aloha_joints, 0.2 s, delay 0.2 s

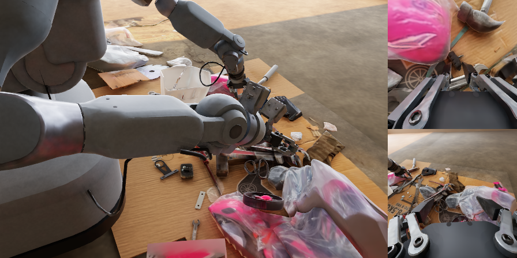R joints -95 54 39 107 28 -20 -14, 417 -326 220, 78 24 -59, 28 -96 -2, 101. L joints 14 -87 46 -21 -129 -5 -41, 645 170 16, 38 20 -90, 79 -58 20, 26. Camera -64 -801 718, 36 72 -59, 90 -44 1
[0.245, -1.516, 0.805, -0.368, -2.244, -0.091, -0.722, 0.26, -1.658, 0.946, 0.677, 1.862, 0.490, -0.343, -0.251, 1.00]

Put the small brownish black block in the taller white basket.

[0.249, -1.471, 0.804, -0.473, -2.242, -0.128, -0.768, 0.00, -1.658, 0.946, 0.677, 1.862, 0.490, -0.343, -0.251, 1.00]
